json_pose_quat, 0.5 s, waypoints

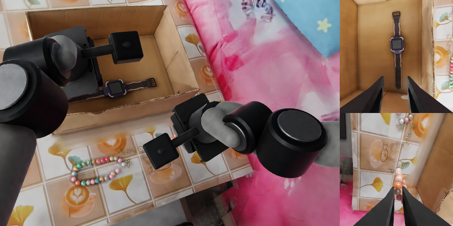R 399 -71 137, 8 1 -100, 97 22 8, 11. L 550 68 157, 17 -46 -87, -98 1 -20, 32. Camera 310 166 629, 25 -41 -88, -32 -89 32
{"right": {"position": [0.399, -0.071, 0.137], "rotation": [0.030, 0.623, 0.781, 0.029], "gripper": 0.011}, "left": {"position": [0.550, 0.068, 0.157], "rotation": [0.099, 0.662, -0.705, 0.235], "gripper": 0.032}}

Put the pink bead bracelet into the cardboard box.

{"right": {"position": [0.511, -0.090, 0.188], "rotation": [0.081, 0.632, 0.768, 0.071], "gripper": 0.009}, "left": {"position": [0.456, 0.130, 0.149], "rotation": [0.079, 0.674, -0.714, 0.171], "gripper": 0.026}}
